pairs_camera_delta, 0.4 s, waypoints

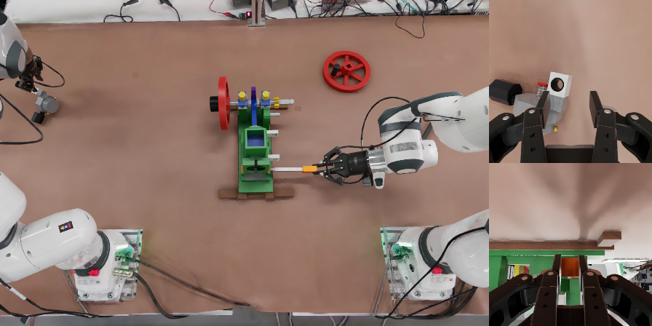R 250 22 1018, -85 15 51, -3 95 -32, 20. L -799 -304 1131, -29 27 92, 19 -92 33, 46. Camera 1042, -3 -33 -94

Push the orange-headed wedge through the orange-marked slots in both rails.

R: position x=-18 y=-2 z=+2 rotation rx=-0.1 ry=-0.2 rz=-0.5 grip=-20 | L: position x=+0 y=+0 z=+0 rotation rx=+0.0 ry=+0.0 rz=+0.1 grip=-1
